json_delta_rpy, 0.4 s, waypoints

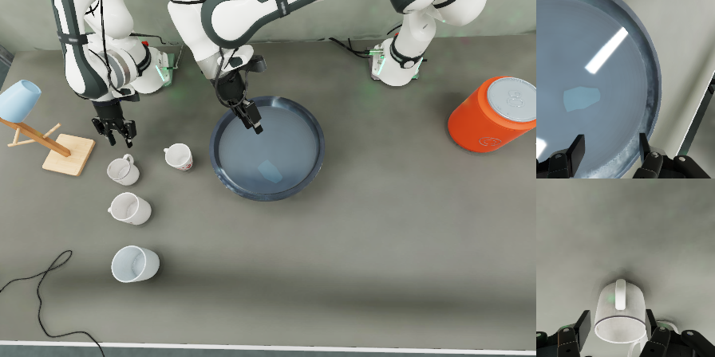R 362 -525 107, 50 -8 -86, 17 99 0, 61. L 401 -35 265, 44 38 -81, 62 52 58, 61. Camera 799 40 936, -34 -5 -94, 0 100 -5

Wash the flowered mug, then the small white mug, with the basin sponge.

{"done": true}
